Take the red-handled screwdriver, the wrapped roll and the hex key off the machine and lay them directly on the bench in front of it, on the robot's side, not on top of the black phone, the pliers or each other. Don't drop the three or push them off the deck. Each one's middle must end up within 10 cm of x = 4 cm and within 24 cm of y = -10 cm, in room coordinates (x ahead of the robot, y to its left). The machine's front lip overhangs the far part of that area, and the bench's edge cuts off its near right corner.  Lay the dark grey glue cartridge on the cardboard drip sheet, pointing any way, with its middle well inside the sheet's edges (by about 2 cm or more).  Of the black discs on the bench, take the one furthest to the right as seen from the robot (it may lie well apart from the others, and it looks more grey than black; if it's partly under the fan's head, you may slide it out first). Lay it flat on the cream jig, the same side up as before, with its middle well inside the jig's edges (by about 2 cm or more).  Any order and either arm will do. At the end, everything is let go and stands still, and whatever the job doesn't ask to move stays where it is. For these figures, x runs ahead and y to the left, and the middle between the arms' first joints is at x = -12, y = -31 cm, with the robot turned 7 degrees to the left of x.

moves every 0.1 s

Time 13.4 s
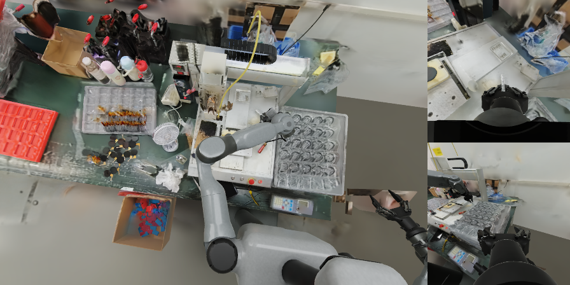C578 R681746249479558579597503524090e654710108 L566791350487589545574479564014e493706283

L503473495
L501485497
L501494500
hold
hold
L493492496501504500490
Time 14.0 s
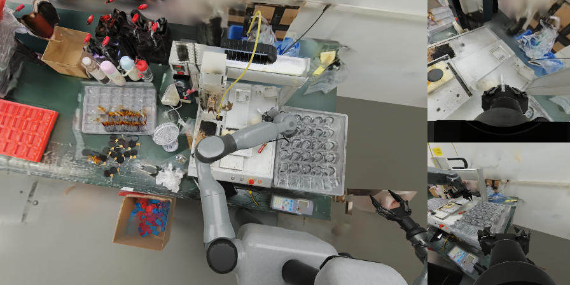C578 R681746249479558579597503524090e654710108 L566786349488588545575479563014e489703283

L486485493502507500490
L473480488506513500490
L466480481508518500490
L458482474508522500490
L458481471509524499490
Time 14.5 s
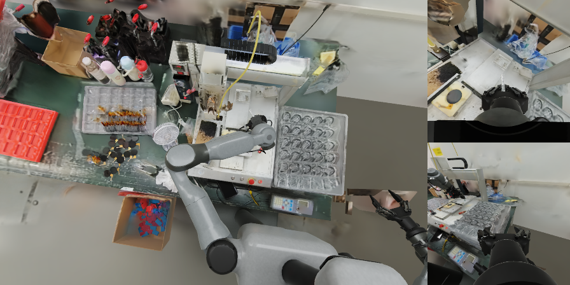C578 R681746249479558579597503524090e654710108 L549776342503582557589472536014e462697272

L455483468508523498490
L456486465507523497490
L456490458507523497490
L456495451506522497490
L461502443505520498490
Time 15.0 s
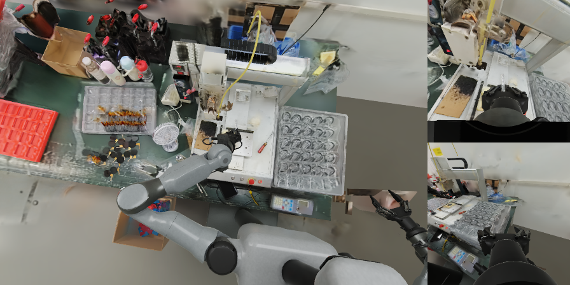C578 R681746249479558579597503524090e654710108 L526770323532572561594466492014e428695234

L464505442504517498490
L471510438502515499490
L471514438502513500490
L477517437502512500490
L477519437501510501490
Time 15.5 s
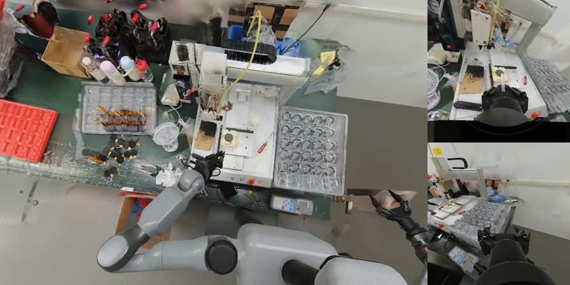C578 R681746249479558579597503524090e654710108 L512776292547568556588467465014e420694191

L481521435501510501490
L482522436501509502490e516492429
L482524437500508503490e521494433
L485522440501507502490
L483526441501507503490
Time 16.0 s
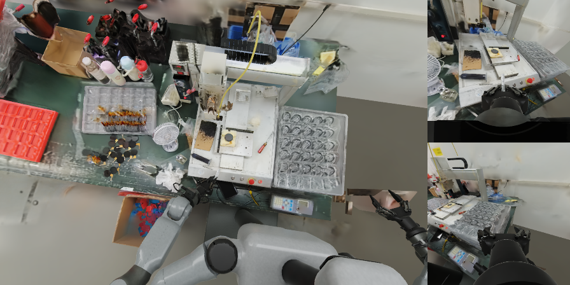C578 R681746249479558579597503524090e654710108 L503785264553568551583473451014e428689160

L482531439500507505490e525487457
L480540447498504509490e521499464
L481544456497502511490
L487546481495498514490
L490550501492493517490e487542518
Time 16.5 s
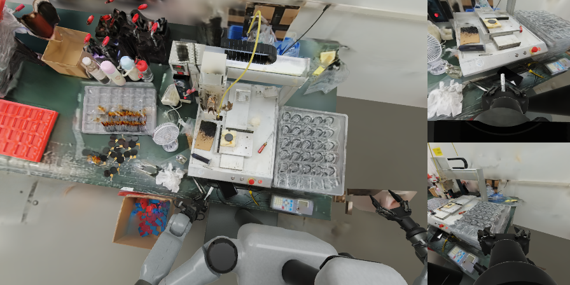C578 R681746249479558579597503524090e654710108 L492809241537582543585489448014e433689152

L501545515494493515490e483556530
L505541520495493512490
L504536515495496508490
L503530513497498505490e489528542
L501524507498498503490e489513538
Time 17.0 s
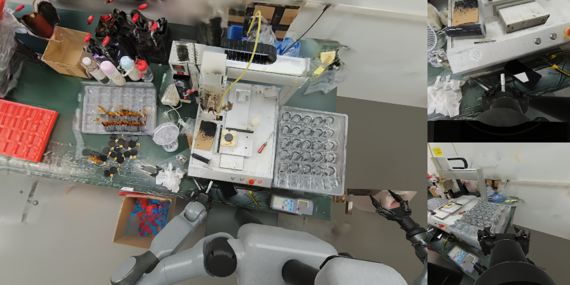C578 R681746249479558579597503524090e654710108 L493826248518590539590500457014e426710168

L501518504
L501510501499500500517
L499504501500500500517e494494518
L500501500500500500514e494492517
L499502498499501501505
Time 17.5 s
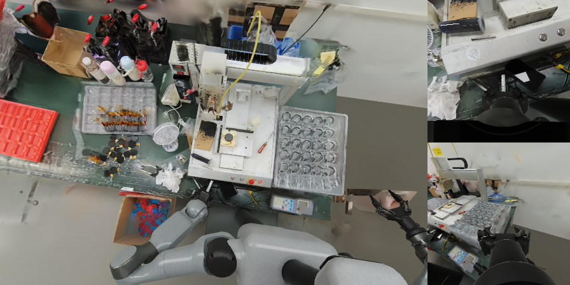C578 R681746249479558579597503524090e654710108 L493830250517590539591501458028e423711177

L500501498
hold
hold
hold
L499490498501501500500
L497479495501502500500
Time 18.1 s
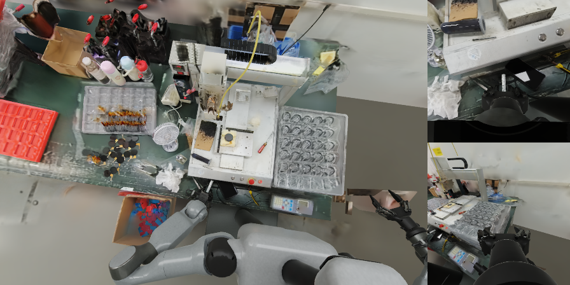C578 R681746249479558579597503524090e654710108 L492830249517591539590501457030e423709177

L497474492501509499521e495462501
L496473492503514499521e498459494
L493480491504518500514
L492485490504521499500
L490488493504522499500
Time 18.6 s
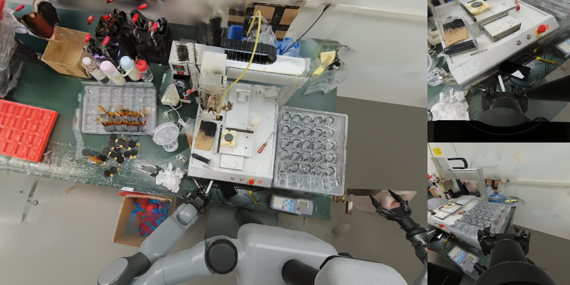C578 R681746249479558579597503524090e654710108 L491817245532587537572502431049e423691172

L487490495504522500500e508489477
L488484500503522501500e508496477
L489478507502521501500
L491468516501522502500
L490463518500522503500e501508496
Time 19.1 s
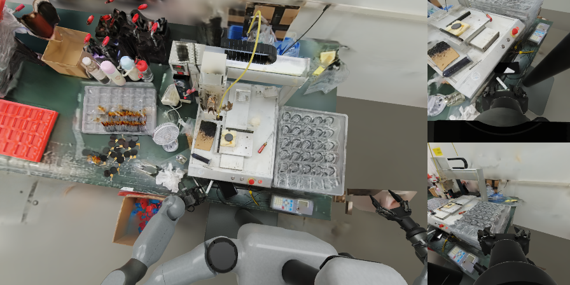C578 R681746249479558579597503524090e654710108 L487808245544587524542504409049e425687166

L492458530501523504500e497519505
L490456540501522505500
L488461550501522504500
L485468555501523503500
L483477561500522502500
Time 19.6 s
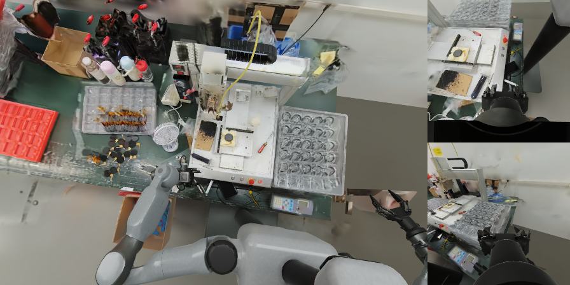C578 R681746249479558579597503524090e654710108 L482787265544590500494503400049e420694186

L482482564499521502500
L483490559499519502500
L486495555500516502500
L493505536499510501500
L499510522500506500500
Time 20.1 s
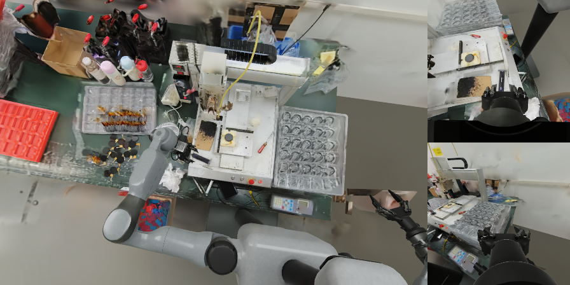C578 R681746249479558579597503524090e654710108 L476784289540590487466501406049e421696216

L500509507
L500505501
L499502499
L500502499
L500502499
L500502499
hold
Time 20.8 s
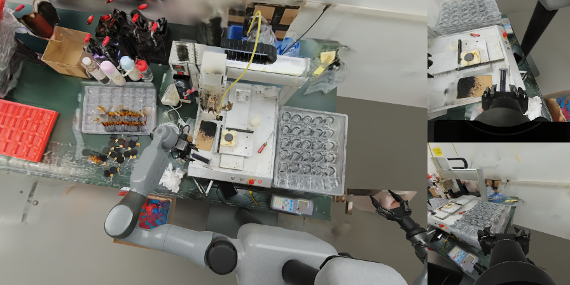C578 R681746249479558579597503524090e654710108 L476786290540590485464501407049e422696219

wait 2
L505508497499501501500
L511515495
L512519494499502501500
L509518494
L506515496
